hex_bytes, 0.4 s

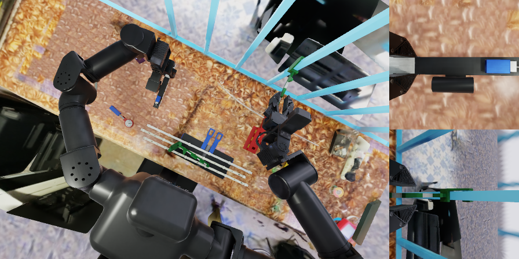R 327 702 106, 37 56 74, 90 0 -44, 29. L -127 948 257, 0 100 0, -93 0 36, 24. Camera 996, 0 100 -2, 100 0 0

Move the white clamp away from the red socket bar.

7FF7FD7D7800800800B6A7B28158767EF80586DFFF
